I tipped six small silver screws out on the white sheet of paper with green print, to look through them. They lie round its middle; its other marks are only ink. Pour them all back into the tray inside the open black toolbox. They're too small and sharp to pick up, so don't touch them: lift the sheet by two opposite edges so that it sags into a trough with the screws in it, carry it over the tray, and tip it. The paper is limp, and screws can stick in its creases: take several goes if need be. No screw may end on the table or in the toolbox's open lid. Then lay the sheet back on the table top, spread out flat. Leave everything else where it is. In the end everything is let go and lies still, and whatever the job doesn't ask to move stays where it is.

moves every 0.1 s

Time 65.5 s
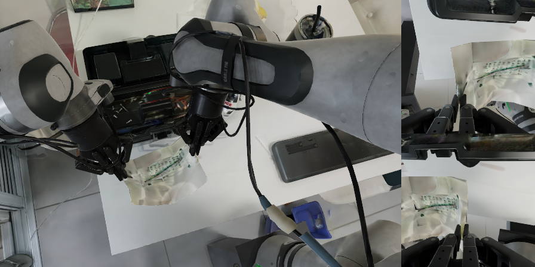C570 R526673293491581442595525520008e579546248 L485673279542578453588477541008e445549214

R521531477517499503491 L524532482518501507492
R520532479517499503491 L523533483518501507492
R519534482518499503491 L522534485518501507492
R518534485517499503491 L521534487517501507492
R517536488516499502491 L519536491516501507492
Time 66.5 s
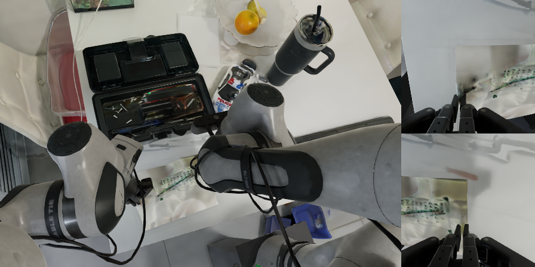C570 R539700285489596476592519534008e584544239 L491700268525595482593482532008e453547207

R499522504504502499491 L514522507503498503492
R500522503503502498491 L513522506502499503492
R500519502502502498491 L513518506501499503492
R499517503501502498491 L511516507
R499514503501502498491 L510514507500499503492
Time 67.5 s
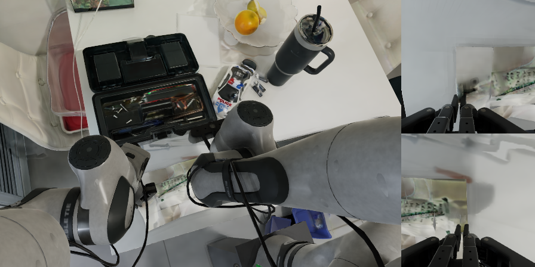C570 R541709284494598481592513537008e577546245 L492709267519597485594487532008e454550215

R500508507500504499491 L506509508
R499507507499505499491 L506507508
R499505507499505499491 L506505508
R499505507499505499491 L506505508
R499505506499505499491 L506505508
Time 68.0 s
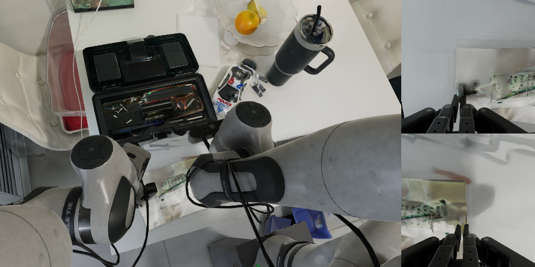C570 R541710285494598481592512536008e576546246 L492710267518597484594488532008e454551217

R499504506499504499491 L506505507
R499503505500503500491 L505504505
R499501504 L505502504
R499500502 L504500503
R499499501 L503498501
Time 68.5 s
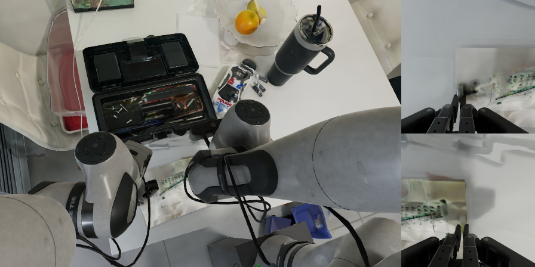C570 R541711286494598481594512532008e574547248 L493711269518597484593488533008e454552219

R498498500 L502498500
R498498499 L502498500
R498498499 L501498499
R498498499 L501498500
R498498499 L501498500
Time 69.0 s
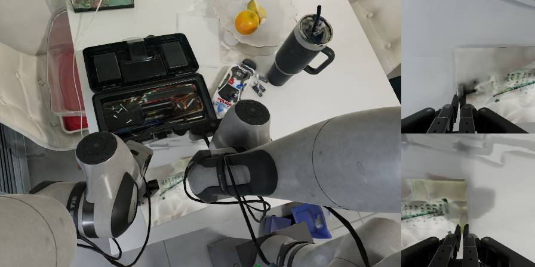C570 R541711286494598481594512532008e574547248 L493711269518597484594488533008e454552219

R499498499 L501498500
R499498500 L501498500
R500498500 L500498500
R500498500 L500498500
L500498500
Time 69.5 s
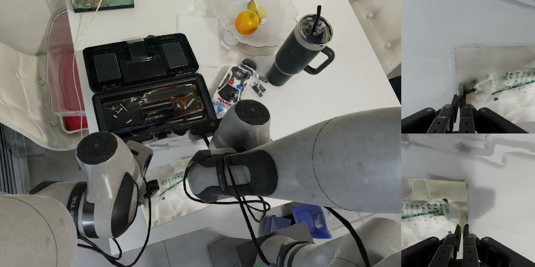C570 R541711286494598482594512533008e574547248 L493711269518597484594488533008e454552219

L500498500
hold
hold
R501500498
R501500498
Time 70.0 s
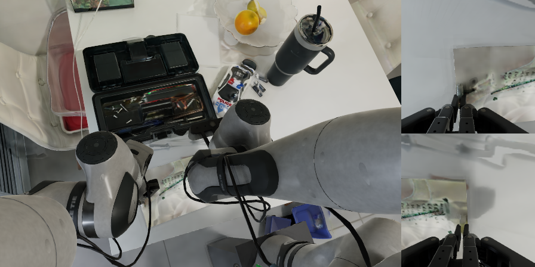C570 R540711287494598482594512533008e575547247 L494711269518597484594488533008e454552219

R501500498 L500500498
R501500498
R501500498
R501500498
hold
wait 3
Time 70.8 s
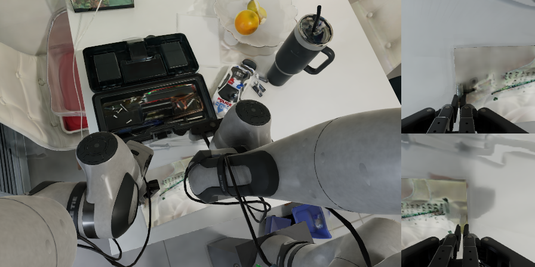C570 R541711286494598482594512533008e575547247 L494711269518597484594488533008e454552219

hold
hold
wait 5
R500500500500500500514 L500500500500500500514
R500500500500500500512 L500499500500500500513
R500496500500500500527 L499496500500500500528
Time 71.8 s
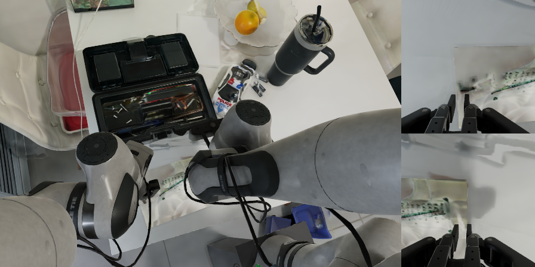C570 R541711286494598482594512533018e575547247 L493711269518597484594488533020e454551218

R501493501500500500520 L499493500500500500519
R502481503500500499533 L497481500500500500532
R504470505500500499527 L495469500499500500525
R506457507500501499536 L493456500499500500534
R506448508501502500527 L491447501499500500524
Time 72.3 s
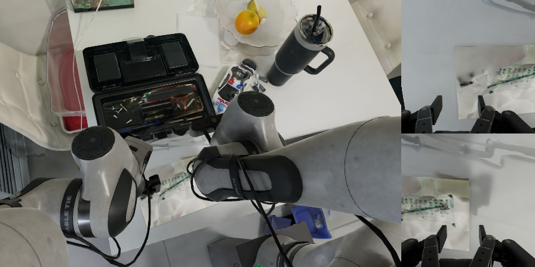C570 R541703287494598480593513535057e582545241 L493703270518597484594488533062e454549211

R507443509501502500536 L490443502500500500533
R507441509502502500527 L489442502500500501523
R506458506502502499519 L491458500500500501515
R504475505502502499510 L493475499500500501505
R504490503 L495490499
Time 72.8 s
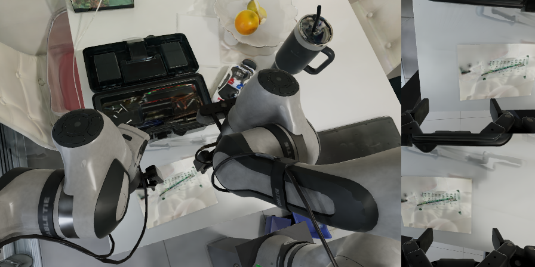C570 R541686289492598481593515534089e595543226 L491686271518597486594488533090e453544195

R504500502500501497500 L496499498
R505503502500501497500 L497502499
R505504502500501497500 L497502500
R503503502 L498501501
R502503502 L498501502
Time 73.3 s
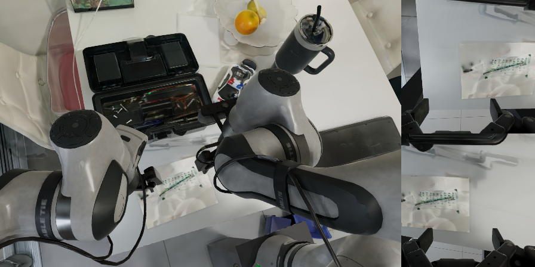C570 R543686289493598481593513533089e596543225 L490686270518597485594488533090e453544193

R500502502 L499501502
R499501502 L500501502
R498500502 L500501502
R497499503 L501501502
R497499503 L501501503
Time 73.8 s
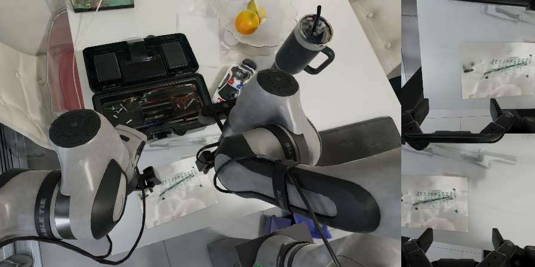C570 R543687289494598481594512533089e595543226 L490686270518597484593488534090e453544194

R497499502 L501500502
R498500501
hold
hold
hold
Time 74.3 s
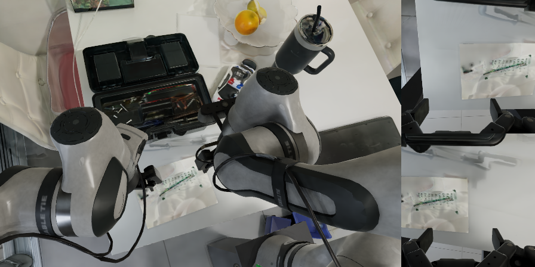C570 R543687289494598481594512533089e595543226 L490687270518597484594488533090e453544195

hold
hold
hold
hold
hold
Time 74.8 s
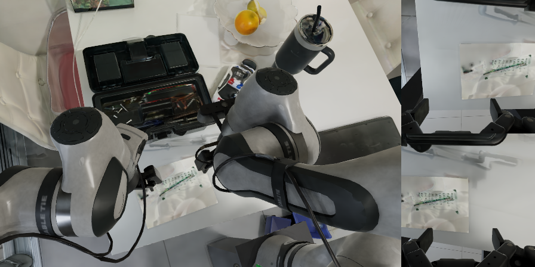C570 R543687289494598481593512533089e595543226 L490687270518597484594488533090e453544195

hold
hold
hold
hold
hold
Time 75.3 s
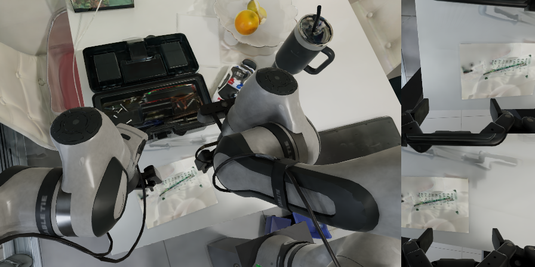C570 R543687289494598481593512533089e595543226 L490687270518597484594488533090e453544195

done
